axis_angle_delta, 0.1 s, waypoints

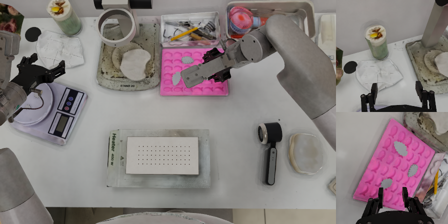R 462 -94 85, 13 35 -93, 84 46 29, 35. L 458 329 156, 78 -20 -59, -26 -97 -1, 71. Camera 146 -9 878, 24 4 -97, 0 -100 -4

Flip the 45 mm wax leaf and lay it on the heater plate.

right position: 0.3 2.5 -0.3; rotation: -0.47 -0.06 0.88 9.7; gripper: 3.4
